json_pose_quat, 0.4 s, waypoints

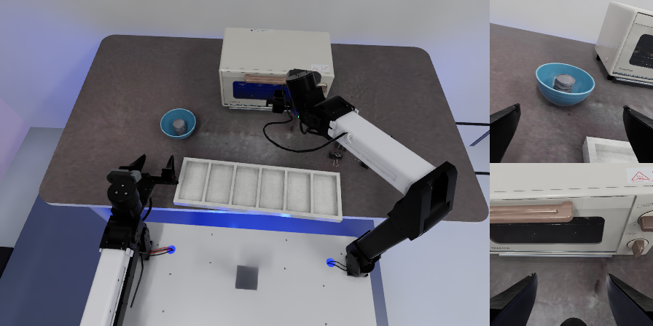R 401 -99 216, 77 11 -63, 5 -99 -11, 59. L 235 278 119, 98 -14 -17, -10 -97 21, 88. Camera -175 11 857, 49 2 -87, 6 -100 2
{"right": {"position": [0.401, -0.099, 0.216], "rotation": [0.059, -0.902, 0.000, -0.427], "gripper": 0.059}, "left": {"position": [0.235, 0.278, 0.119], "rotation": [0.116, 0.764, 0.029, 0.634], "gripper": 0.088}}

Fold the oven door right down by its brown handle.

{"right": {"position": [0.455, -0.048, 0.245], "rotation": [0.012, -0.935, -0.004, -0.355], "gripper": 0.058}}
